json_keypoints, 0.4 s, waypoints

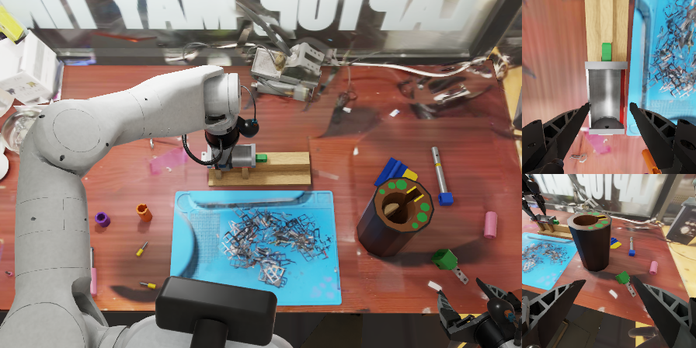R 253 -412 174, 74 29 -61, 39 -92 2, 82. L 499 109 93, 0 -2 -100, -98 -20 0, 69. Camera 0 -62 1121, 41 7 -91, 17 -98 0
{"right": {"points": [164.8, -447.0, 247.5, 233.6, -364.7, 173.2, 273.0, -459.0, 175.6]}, "left": {"points": [498.5, 111.6, 213.0, 455.0, 100.0, 93.1, 542.5, 117.5, 92.9]}}

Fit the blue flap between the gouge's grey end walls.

{"left": {"points": [500.1, 113.2, 236.6, 470.6, 104.0, 116.6, 531.1, 116.0, 116.7]}}
